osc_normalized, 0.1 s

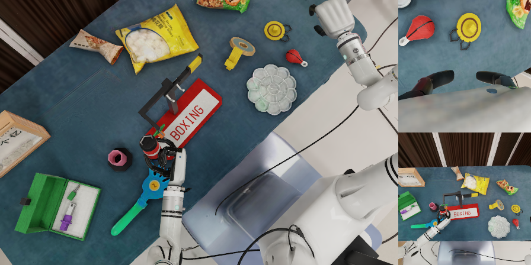R 389 -466 143, 41 -11 -91, 88 -23 42, 32, tips 1 99 120, -13 127 147, -18 69 92, -34 75 80, -51 77 69. L 446 164 96, 93 26 -26, 23 -96 -15, 50, tips 0 93 125, 16 137 147, 20 69 88, 37 74 78, 53 77 69. Camera 256 158 1052, 13 -14 -98, -69 -73 1

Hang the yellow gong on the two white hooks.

[0.000, 0.000, 0.000, 0.000, 0.000, 0.000, 0.27, 0.000, 0.000, 0.000, 0.000, 0.000, 0.000, 0.000, 0.000, 0.000, 0.000, 0.000, 0.000, 0.000, 0.000, 0.000, 0.017, -0.002, 0.016, 0.039, -0.046, -0.002, 1.00, 0.000, 0.000, 0.000, 0.000, 0.000, 0.000, 0.000, 0.000, 0.000, 0.000, 0.000, 0.000, 0.000, 0.000, 0.000]
